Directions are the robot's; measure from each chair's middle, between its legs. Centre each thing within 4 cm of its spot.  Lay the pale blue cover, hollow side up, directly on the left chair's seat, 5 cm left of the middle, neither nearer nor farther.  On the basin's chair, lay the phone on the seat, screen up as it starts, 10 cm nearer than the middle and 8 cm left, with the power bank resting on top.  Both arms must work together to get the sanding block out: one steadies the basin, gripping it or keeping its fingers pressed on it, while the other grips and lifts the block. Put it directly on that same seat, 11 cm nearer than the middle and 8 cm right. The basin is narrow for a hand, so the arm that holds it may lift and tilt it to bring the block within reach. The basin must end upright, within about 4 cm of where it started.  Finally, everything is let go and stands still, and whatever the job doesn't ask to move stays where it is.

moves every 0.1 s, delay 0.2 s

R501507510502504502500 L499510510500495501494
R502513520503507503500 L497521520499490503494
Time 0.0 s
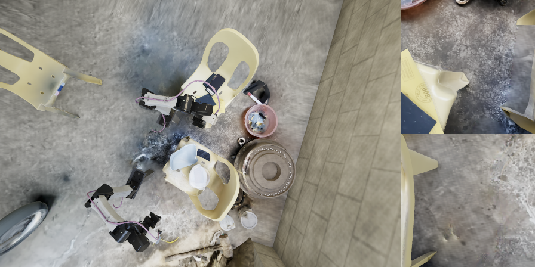C587 R432778135540588476454496411090 L509780286543588481461500408090

R503518528505510504495 L496529529499485504492
R501516529505514504495 L495526532498483502494
R500514526504517503500 L497523530498483501491
R499516526504518504500 L497523530498483501494
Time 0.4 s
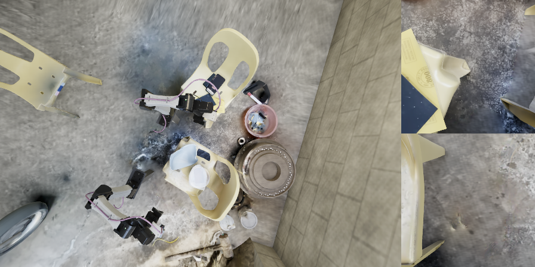C587 R433783142535591479453498412087 L508788292539591486470498405081

R497517526505518505500 L498524530498484501492
R497517526505519505500 L498526530499484501494
R496518526505519506494 L498525530499484501491
R496521527505519507494 L498524529499484501494
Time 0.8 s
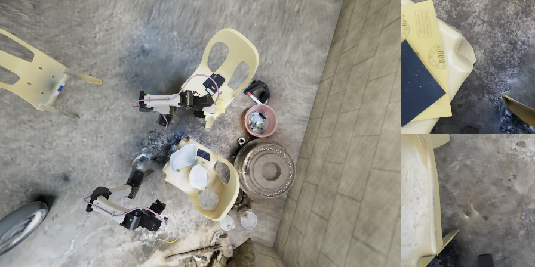C587 R436789153529593480444500417085 L506798303537593491488496401070

R496522526505519508494 L498524530499483501492
R496522526505519508500 L498525531499483501494
R496521526505519508500 L498526531499483501491
R495521526504518508500 L498527531500483501494
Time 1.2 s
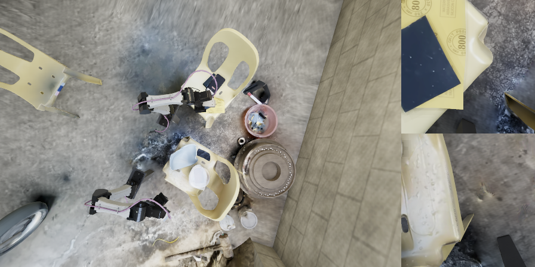C587 R437794163522596482434501425078 L505808312533594496505494400060

R495522526504518508500 L499528531500483502492
R495522526504518508500 L499530531500483503494
R496521526504518508494 L499530532499483503491
R497521527504517507494 L498530533499483503494
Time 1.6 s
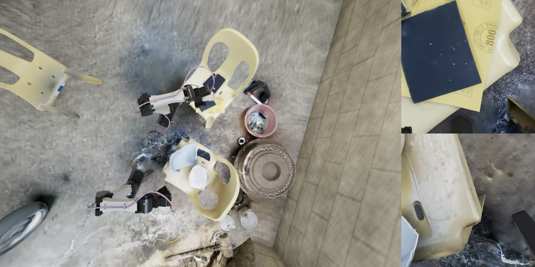C587 R439801173514598485424501434077 L504818322531595501523493403049

R498521529505517507494 L498530533500483503492
R498521530505517507500 L498530532500483503494
R499521530506517507500 L498530532500483504491
R499521530506517507500 L498530533500483504494
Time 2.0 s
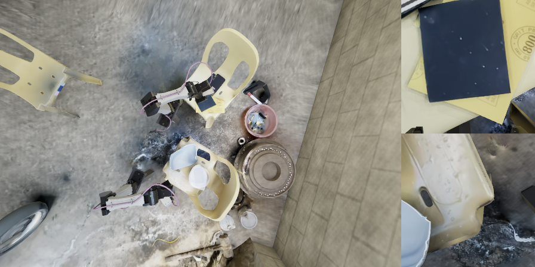C587 R440807182506599488417498445069 L503828332525597505540494409039

R498521530506516508500 L497530533500483504492
R498521531506516508500 L496531532500483504494
R498521531506516508494 L495531532500483504491
R498521531506516508494 L495531532500482504494
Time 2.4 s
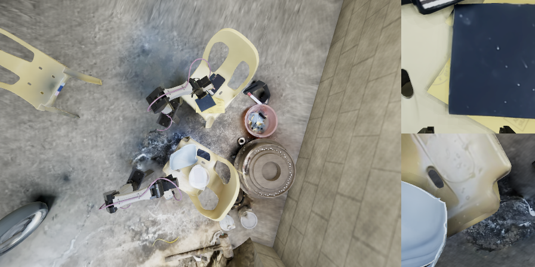C587 R441813192499600494410496456069 L502838342519598507556495417028

R499522530505515508495 L496532532500481504491
R499523530505514507500 L497532532500480505493
R497516520503510506500 L499521523501485503500
R497516517502508505500 L504516522502490501500
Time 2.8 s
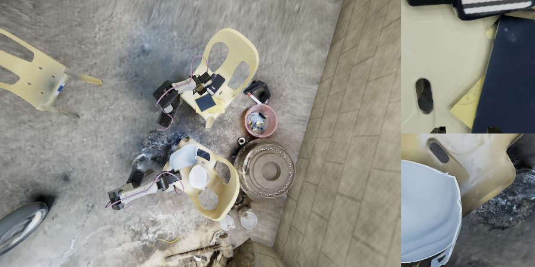C587 R443820202492600500406493468062 L500850352513599509569497428017

R496516513501507504500 L508512522503494499500
R496519513500505505500 L508516523502496500500
R495515509499504505500 L505512517501497500500
R496513507499503504500 L505509514
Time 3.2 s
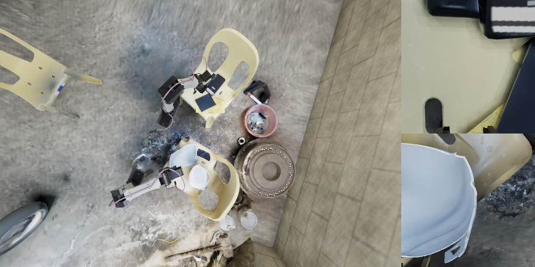C587 R444825207491600504404493474061 L501857357510599510576499435015

R495512505499502504500 L506506512
R494512504499501504500 L507508511
R493512503498501504500 L506508509
R493511502498501504500 L505507509
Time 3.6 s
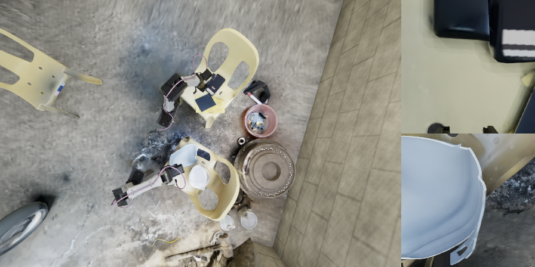C587 R445828210491599505403493476061 L502861361510599511577499437015

R493510502498501504500 L504506508
R493510502498501504500 L504506509
R493511502498501505500 L503507508
R492508501498501505500 L502505507
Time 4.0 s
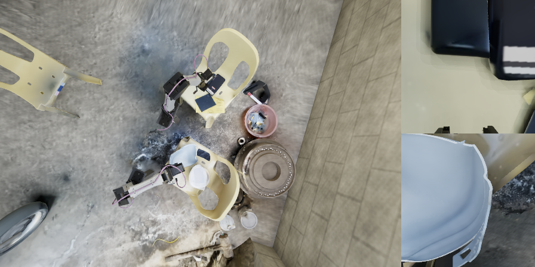C587 R446830211491599506403493476061 L504863362511599511577499437015

R492506499498501505500 L501502505
R491504498498501504500 L500500504
R491503498498500504500 L500499503
R491503498498500504500 L499500503
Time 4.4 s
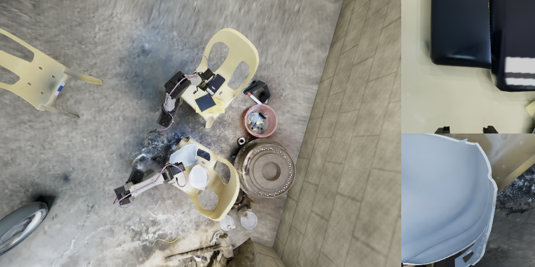C587 R446832212491599506403493476061 L504865364511599511578499437015

R491502498498500504500 L499500503
R491502498498500504500 L499500502
R492502497498500504500 L498501500
R493502497498500504500 L497501498
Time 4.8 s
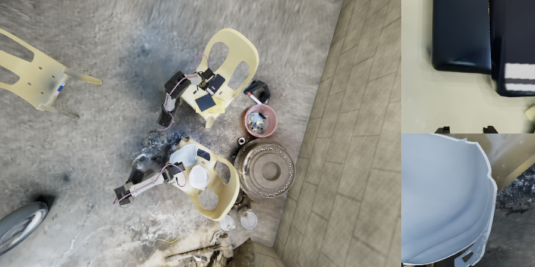C587 R446832212491599506403492476061 L505864365512599512578498437015

R495502498498500503500 L497501498
R497501499 L498501499
hold
hold
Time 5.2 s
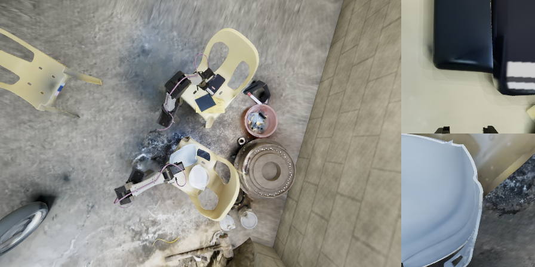C587 R444833212487599504403489477061 L505865364510599511578499437015

hold
R502499499
R502499500
R502499500
R502499500
R502499500
R502499500
hold
R502499500
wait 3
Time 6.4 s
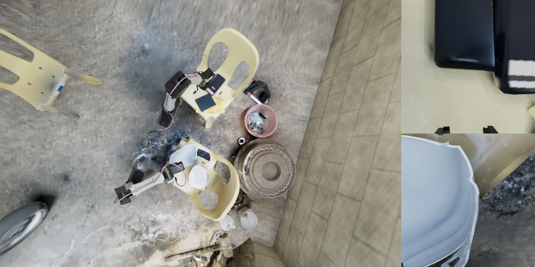C587 R444833212487599503404488477061 L504865364510599511578499437015

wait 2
R499512498501501499500 L500511500
R498524497 L499523500
R497535496 L499530499500501501500
R498537498502501498500 L498530499
